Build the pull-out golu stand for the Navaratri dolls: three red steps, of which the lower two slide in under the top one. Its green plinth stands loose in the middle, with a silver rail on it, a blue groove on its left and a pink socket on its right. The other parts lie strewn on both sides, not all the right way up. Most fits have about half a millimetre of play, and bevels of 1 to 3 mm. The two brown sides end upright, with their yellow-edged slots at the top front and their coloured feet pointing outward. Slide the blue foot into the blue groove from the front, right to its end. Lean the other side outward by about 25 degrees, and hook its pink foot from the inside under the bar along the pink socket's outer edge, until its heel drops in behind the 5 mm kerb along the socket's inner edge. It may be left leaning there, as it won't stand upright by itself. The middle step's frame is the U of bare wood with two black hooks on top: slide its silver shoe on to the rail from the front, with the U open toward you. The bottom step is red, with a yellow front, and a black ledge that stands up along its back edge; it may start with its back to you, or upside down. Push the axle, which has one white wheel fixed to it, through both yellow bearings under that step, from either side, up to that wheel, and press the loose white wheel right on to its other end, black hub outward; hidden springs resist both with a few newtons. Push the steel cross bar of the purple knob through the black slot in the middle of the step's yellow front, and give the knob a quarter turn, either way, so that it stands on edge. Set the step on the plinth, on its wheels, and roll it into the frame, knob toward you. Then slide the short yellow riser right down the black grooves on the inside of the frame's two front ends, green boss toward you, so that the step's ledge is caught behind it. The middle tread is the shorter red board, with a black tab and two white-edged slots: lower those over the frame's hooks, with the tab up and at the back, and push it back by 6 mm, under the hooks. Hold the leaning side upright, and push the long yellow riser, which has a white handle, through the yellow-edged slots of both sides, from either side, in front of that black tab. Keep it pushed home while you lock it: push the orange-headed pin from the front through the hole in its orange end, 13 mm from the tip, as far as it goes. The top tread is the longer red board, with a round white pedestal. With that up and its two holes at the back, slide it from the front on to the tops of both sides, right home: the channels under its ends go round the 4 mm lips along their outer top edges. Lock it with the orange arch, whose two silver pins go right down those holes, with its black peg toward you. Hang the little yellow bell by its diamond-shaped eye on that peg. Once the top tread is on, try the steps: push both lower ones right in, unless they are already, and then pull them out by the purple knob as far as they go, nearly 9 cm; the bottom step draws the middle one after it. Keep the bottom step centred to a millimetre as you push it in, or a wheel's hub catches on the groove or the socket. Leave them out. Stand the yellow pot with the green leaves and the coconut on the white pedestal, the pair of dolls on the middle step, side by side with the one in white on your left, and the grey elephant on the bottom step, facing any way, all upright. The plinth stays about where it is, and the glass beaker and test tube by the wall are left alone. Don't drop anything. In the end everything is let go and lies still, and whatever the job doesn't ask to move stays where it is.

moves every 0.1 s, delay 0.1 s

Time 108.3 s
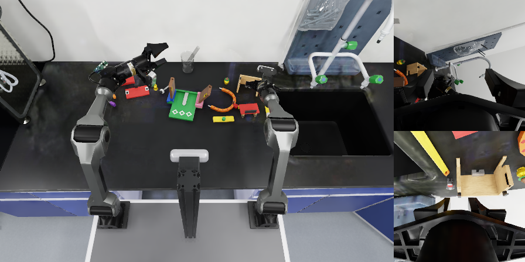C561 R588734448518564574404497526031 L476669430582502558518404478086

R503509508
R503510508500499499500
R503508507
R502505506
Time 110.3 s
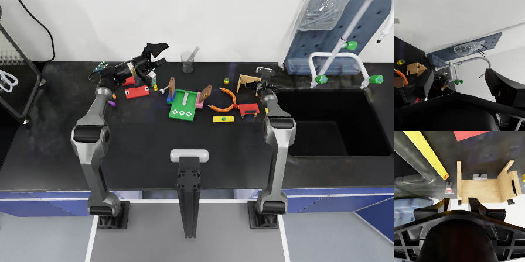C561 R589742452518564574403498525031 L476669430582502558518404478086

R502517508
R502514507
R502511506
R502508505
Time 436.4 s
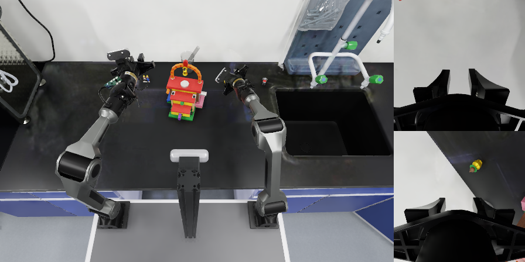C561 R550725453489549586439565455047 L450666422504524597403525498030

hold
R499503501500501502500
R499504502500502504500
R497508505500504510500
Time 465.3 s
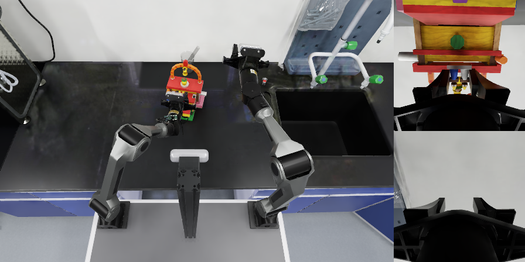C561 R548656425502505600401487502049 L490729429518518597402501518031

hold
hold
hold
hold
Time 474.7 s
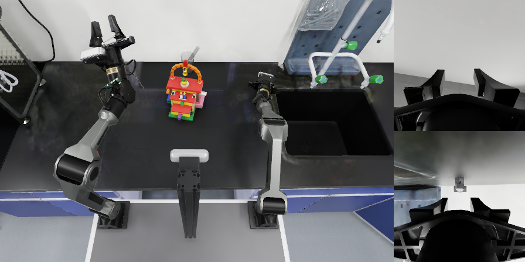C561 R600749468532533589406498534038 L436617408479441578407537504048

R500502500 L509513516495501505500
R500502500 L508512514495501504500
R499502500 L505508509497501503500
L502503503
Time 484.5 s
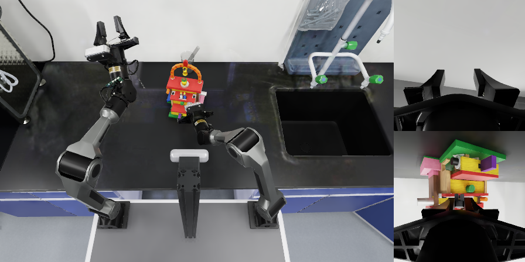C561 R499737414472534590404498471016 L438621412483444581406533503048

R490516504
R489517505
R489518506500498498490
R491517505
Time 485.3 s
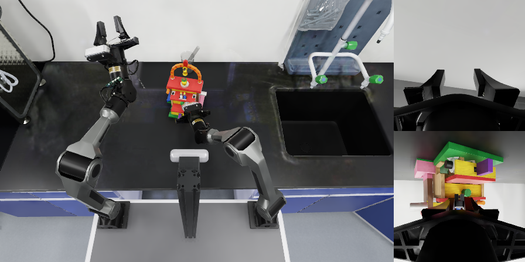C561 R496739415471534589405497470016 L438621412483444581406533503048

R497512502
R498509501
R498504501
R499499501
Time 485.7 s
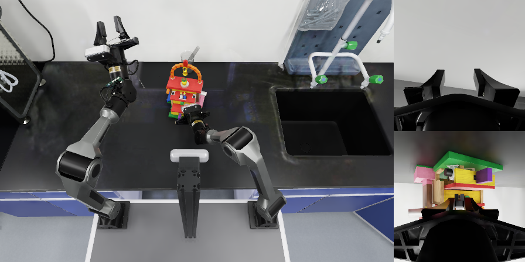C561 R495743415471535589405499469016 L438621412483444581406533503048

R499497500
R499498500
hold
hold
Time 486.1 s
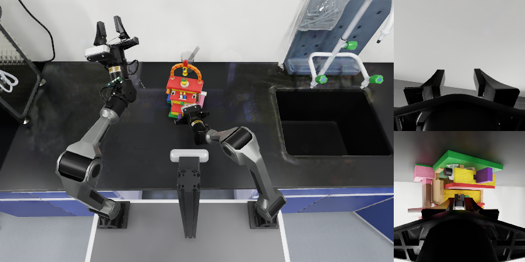C561 R495742416470534589405499469016 L438621412483444581406533503048

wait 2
R502502500501501501490
R505504499503501501490
R505506500503501501490
R506509499503500501490
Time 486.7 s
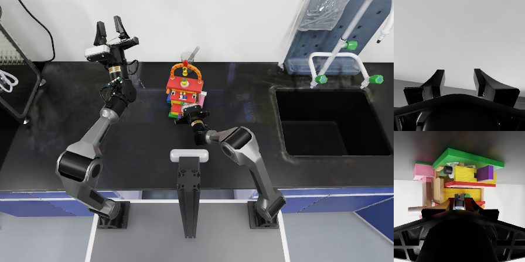C561 R495741416471531591405499469016 L438621412483444581406533503048

R506511499502500500490
R507511499502501500490
R507510500
R507509499
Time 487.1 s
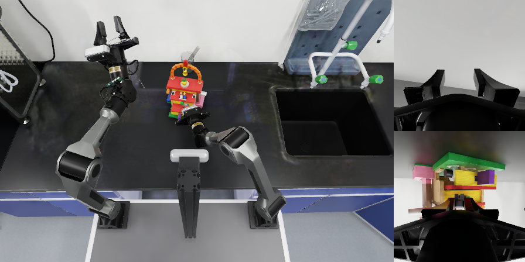C561 R496743416470527591405499469016 L438621412483444581406533503048

R505508499500501500490
R503508500
R501508499499500500490
R499507498498499500490
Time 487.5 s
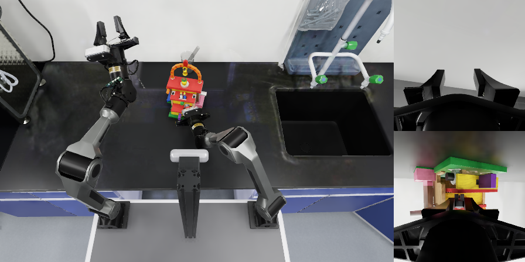C561 R496745416471527592405499470016 L438621412483444581406533503048

R499504498498499500519
R500505498498500500519
R501505498498500500514
R501505498
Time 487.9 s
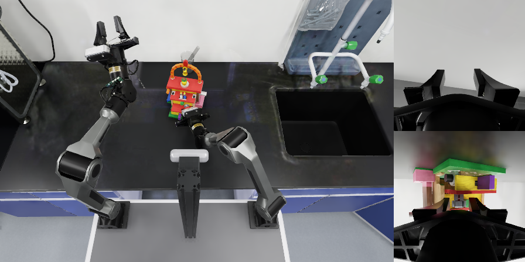C561 R495745416470527592405499469034 L438621412483444581406533503048

R501505499
R501505499
R504503495
R505500492
R506499491499501500500
R505496492
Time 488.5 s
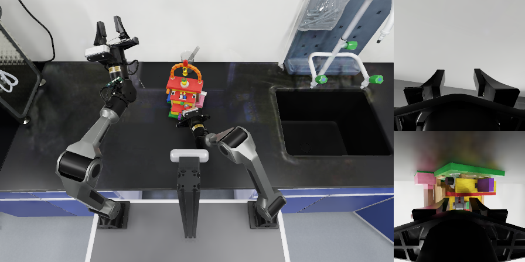C561 R496746415470529591405499469034 L438621412483444581406533503048

R504495492
R504495492
R504495491501500501500
R504496492
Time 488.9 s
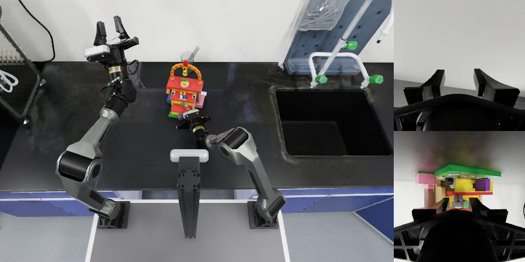C561 R497746412470529591405499468034 L438621412483444581406533503048

R504496495
R502496498
R502496499
R501496499
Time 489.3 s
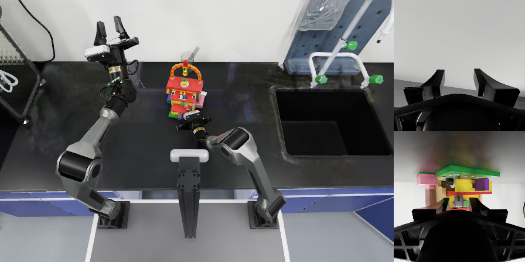C561 R497746411470529591405498469034 L438621412483444581406533503048

R501497499
R501498499
hold
hold
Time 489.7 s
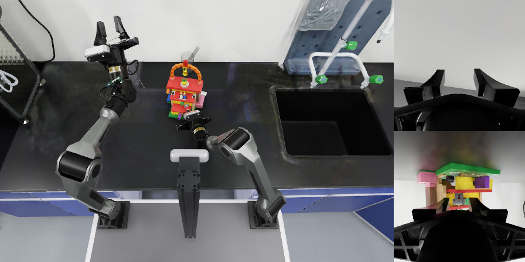C561 R497745411470528591405498469034 L438621412483444581406533503048

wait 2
R503494496
R506488492501501501500
R511471496504503503500
R516457502506505506500
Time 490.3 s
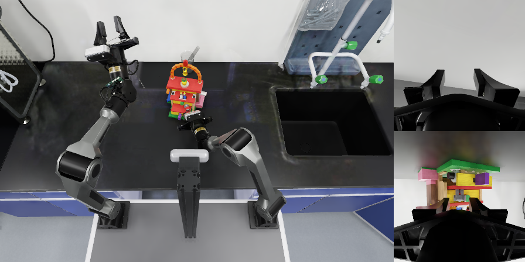C561 R499741409469526591405498469034 L438621412483444581406533503048

R516455509507505507500
R515458512507505506500
R514465513506505506500
R512466514506504506500
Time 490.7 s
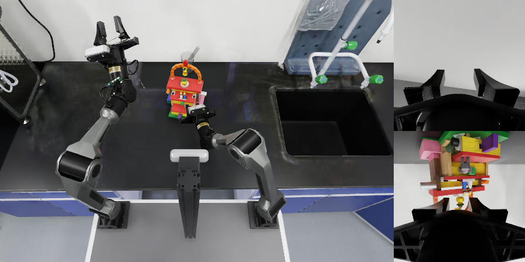C561 R502726411472517594404493472034 L438621412483444581406533503048

R513455517508505507500
R515443521510505508500
R518435522512505508500
R521434521512505508500
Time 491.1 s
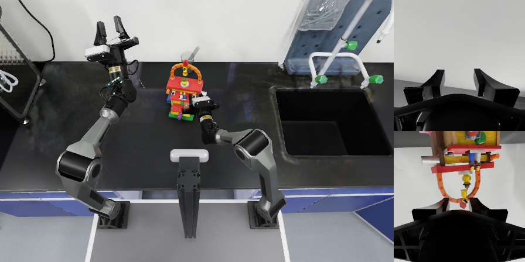C561 R506709417475504597404487476034 L438621412483444581406533503048

R522436519512505507500
R523436517512505507500
R523436514512504506500
R525436511512504506500
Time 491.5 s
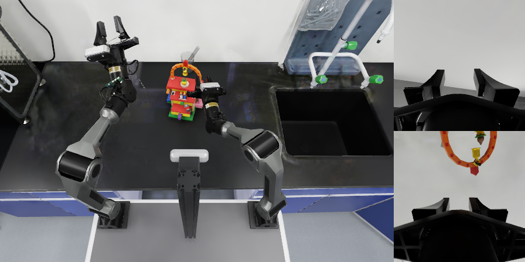C561 R514687423482488598404480480034 L438621412483444581406533503048

R526437508512504505500
R526437506512504505500
R527438502512504505500
R528438500512504505500
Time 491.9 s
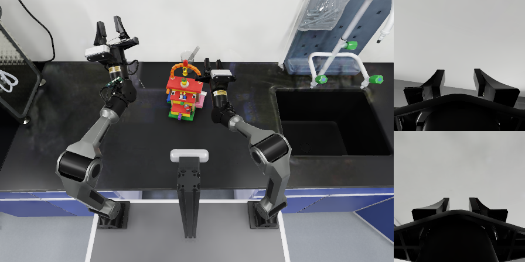C561 R523665424490472595405475483034 L438621412483444581406533503048

R528440496511504504500
R529441494511504504500
R529443490511504503500
R529445489511504503500
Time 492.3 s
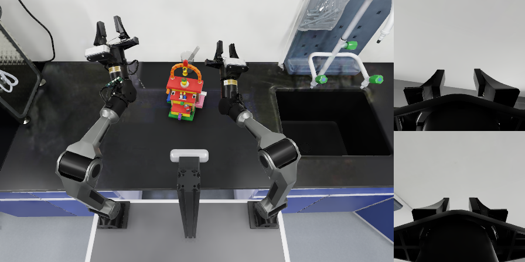C561 R534644421498457590406470484034 L438621412483444581406533503048

R527451486510504503500
R525455485509504503500
R522463486507503502500
R519469489506503502500
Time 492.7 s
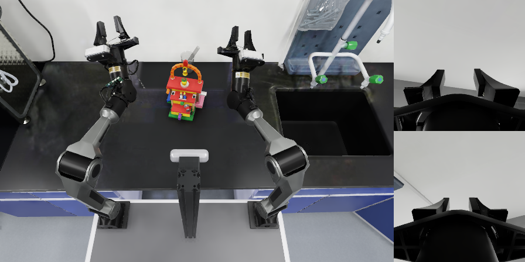C561 R542627415505446584407466484034 L438621412483444581406533503048

R514479494504502501500
R509487499502502500500
R503497505
R498503509497500497500
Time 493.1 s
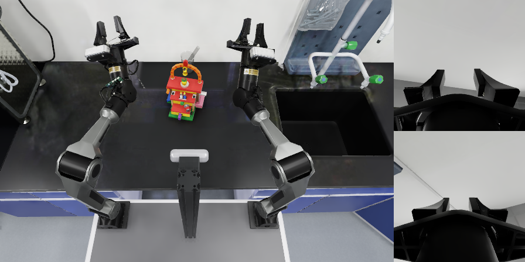C561 R549616409510439579408464484034 L438621412483444581406533503048

R496507512496500497500
R495509513496500497500
R495509513496500496500
R494510513496500496500
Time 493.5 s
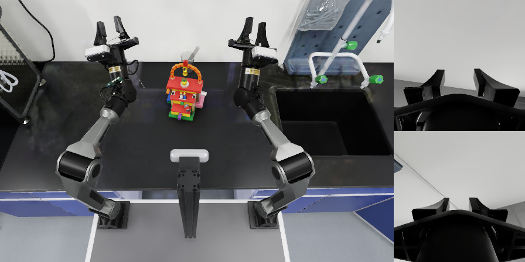C561 R549616409511438578408463484034 L438621412483444581406533503048

R494510513496499496500
R494510511496499497500
R495507508497499498500
R497502503
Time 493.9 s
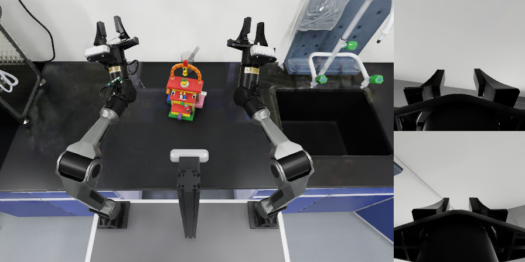C561 R548619412509441581407465485034 L438621412483444581406533503048

hold
R500498498
R500499498
hold
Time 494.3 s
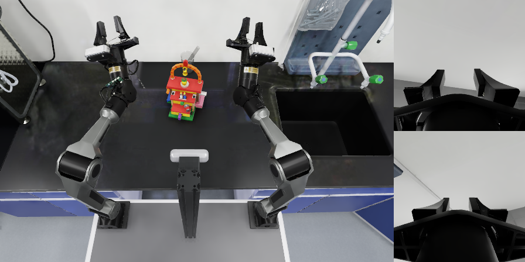C561 R548619413508442581407466485034 L438621412483444581406533503048

hold
hold
hold
hold
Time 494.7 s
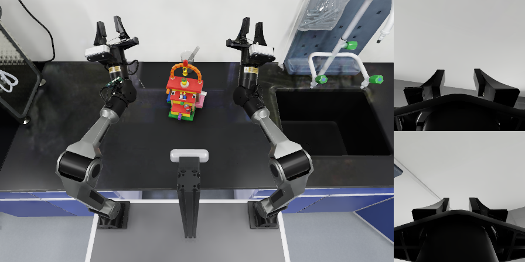C561 R548619413508442581407466485034 L438621412483444581406533503048

hold
hold
hold
hold
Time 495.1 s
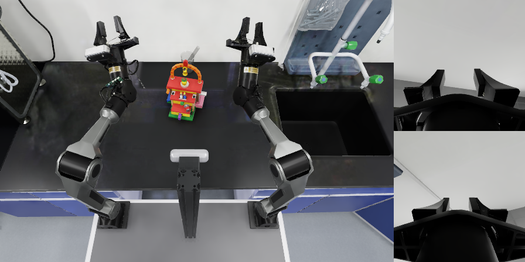C561 R548619412508442581407466485034 L438621412483444581406533503048

hold
hold
hold
hold
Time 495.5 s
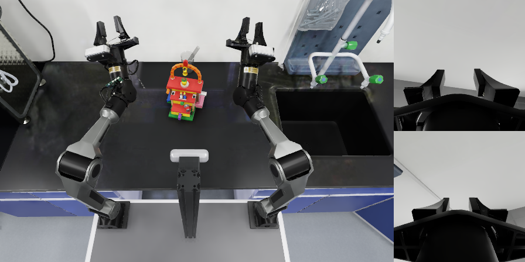C561 R548619412508442581407466485034 L438621412483444581406533503048

done
